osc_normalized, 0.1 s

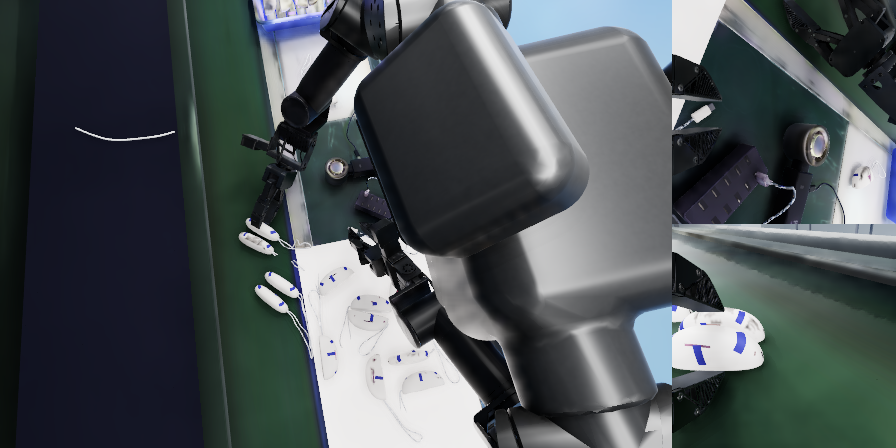R 316 -271 25, 53 63 -56, -37 -42 -83, 55. L 73 -191 45, 27 -74 -62, -94 -34 -1, 25. Camera 194 122 1040, -7 -32 -94, -98 20 0

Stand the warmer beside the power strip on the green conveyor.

[-0.037, -0.046, 0.034, 0.000, 0.000, 0.000, -0.07, -0.013, 0.039, 0.098, 0.000, 0.000, 0.000, 0.33]
